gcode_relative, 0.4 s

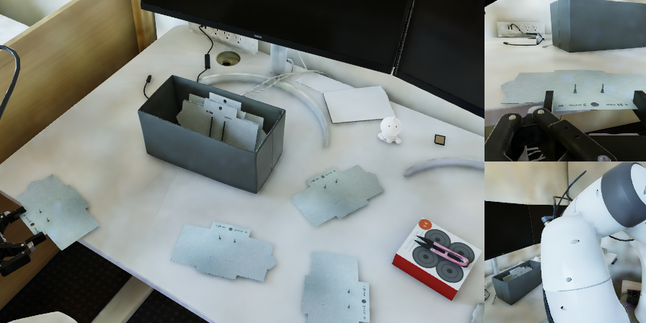R 366 307 8, 90 -45 0, -45 -90 0, 80. Camera -72 -336 915, 62 25 -74, 38 -93 0

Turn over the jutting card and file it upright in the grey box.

G91 G1 X19.6 Y-14.4 Z52.4 A5.6 B11.1 C0.8 S67.3
